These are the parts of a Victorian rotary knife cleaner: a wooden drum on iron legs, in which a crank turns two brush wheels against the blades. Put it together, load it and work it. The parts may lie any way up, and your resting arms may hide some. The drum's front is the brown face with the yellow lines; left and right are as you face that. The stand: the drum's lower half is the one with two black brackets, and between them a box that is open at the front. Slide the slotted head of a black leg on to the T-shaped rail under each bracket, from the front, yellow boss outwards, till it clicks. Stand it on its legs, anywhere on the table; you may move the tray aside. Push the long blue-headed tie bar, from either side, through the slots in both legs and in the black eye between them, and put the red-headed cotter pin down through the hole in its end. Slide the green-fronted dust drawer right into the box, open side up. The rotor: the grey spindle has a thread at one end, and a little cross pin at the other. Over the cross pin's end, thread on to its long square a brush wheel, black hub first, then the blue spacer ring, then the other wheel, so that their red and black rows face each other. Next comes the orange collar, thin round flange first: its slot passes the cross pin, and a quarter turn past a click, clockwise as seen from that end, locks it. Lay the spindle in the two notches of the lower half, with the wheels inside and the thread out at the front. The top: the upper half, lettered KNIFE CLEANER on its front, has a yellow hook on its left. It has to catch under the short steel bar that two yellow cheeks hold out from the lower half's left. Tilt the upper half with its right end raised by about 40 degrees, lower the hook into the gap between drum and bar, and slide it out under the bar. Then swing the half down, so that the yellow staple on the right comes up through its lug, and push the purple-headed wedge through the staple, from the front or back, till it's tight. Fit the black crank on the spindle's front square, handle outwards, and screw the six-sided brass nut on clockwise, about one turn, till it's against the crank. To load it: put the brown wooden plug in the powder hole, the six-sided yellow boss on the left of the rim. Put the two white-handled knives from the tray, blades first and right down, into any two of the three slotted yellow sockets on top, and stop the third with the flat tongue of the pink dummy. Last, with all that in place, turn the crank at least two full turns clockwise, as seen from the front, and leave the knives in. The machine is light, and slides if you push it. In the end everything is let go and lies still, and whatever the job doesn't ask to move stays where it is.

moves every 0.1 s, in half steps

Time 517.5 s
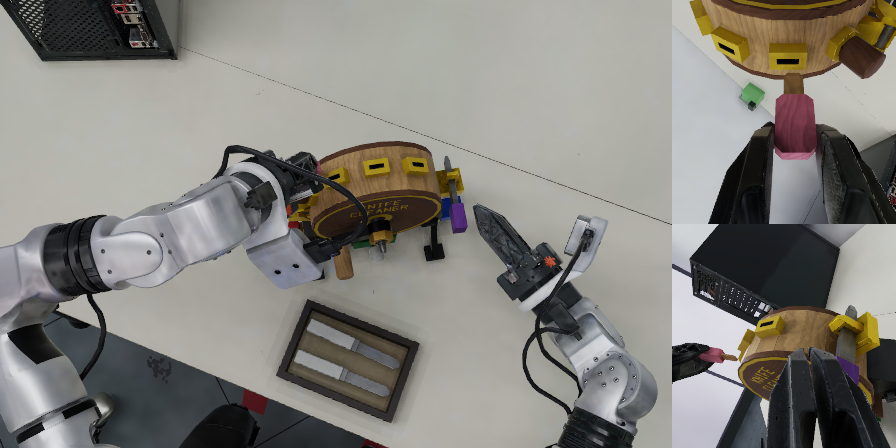C572 R538691316440498580537588530000e552689239 L493676321537573557416553486022e433657287

L501496502
hold
hold
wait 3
L502502499
L506506500
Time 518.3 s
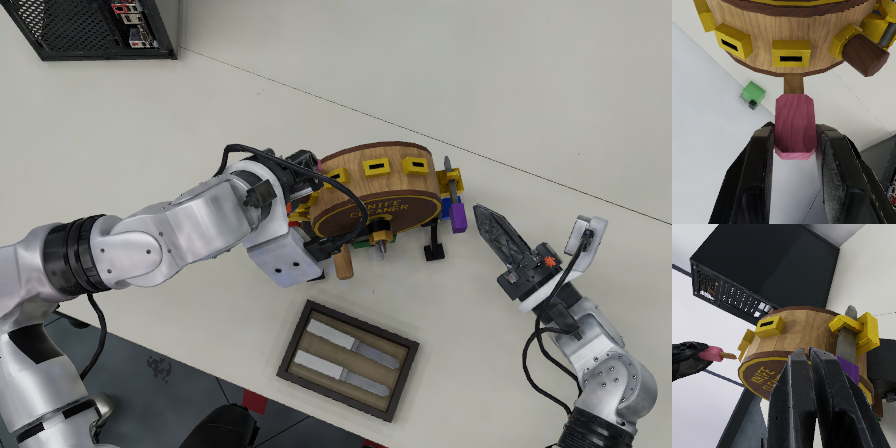C572 R538691316440498580537588530000e552689239 L493675321537573557417554485022e433657287

L508508499
L507508497501502502490
L504508499
L503506497
L501504497e497492497
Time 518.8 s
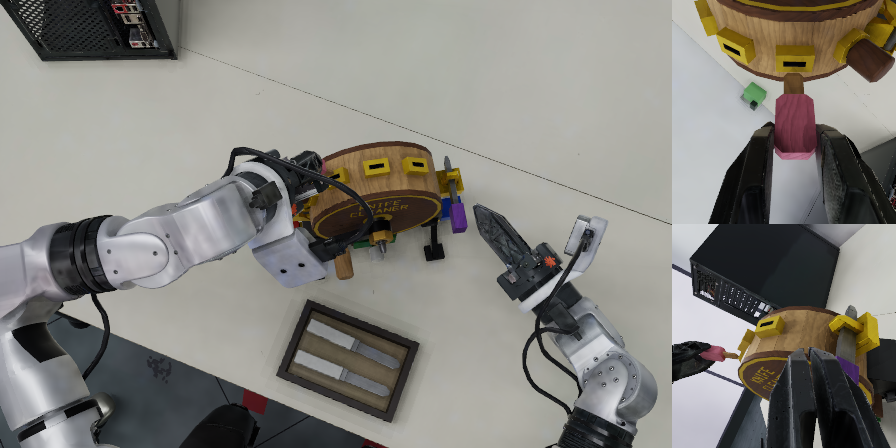C572 R538691316440498580537588530000e552689239 L494676322538573558417554486022e433657287

L501504497e497492497
L499504498
L499504498
hold
hold
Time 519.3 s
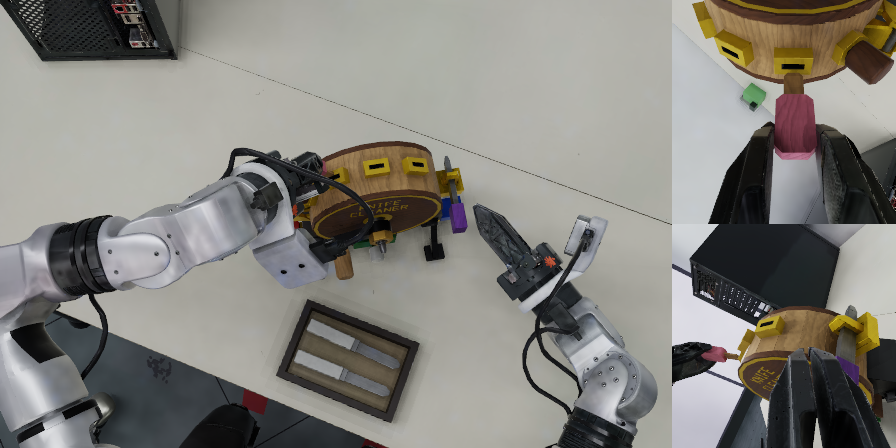C572 R538691316440498580537588530000e552689239 L494677321537573557417554486022e433657287

hold
hold
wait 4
L502502499
L504502499
L506508500
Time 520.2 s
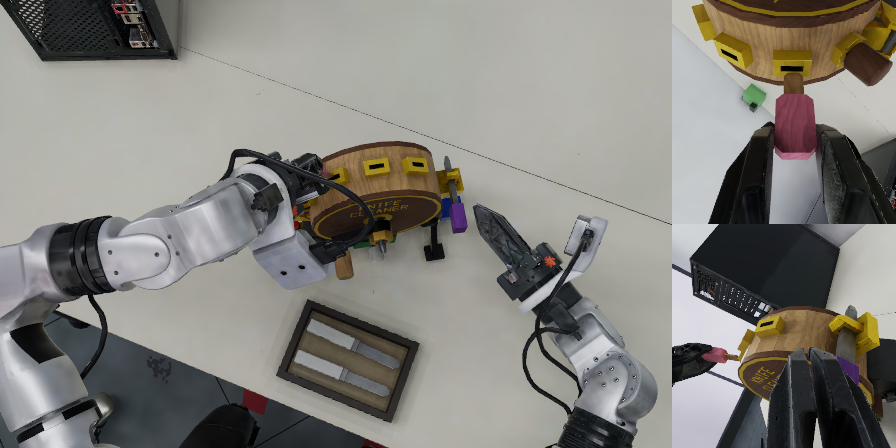C572 R538691316440498580537588530000e552689239 L494677321537573557417553486022e433656287

L509512501
L509510501
L508514503
L508516503
L507516501e504494500
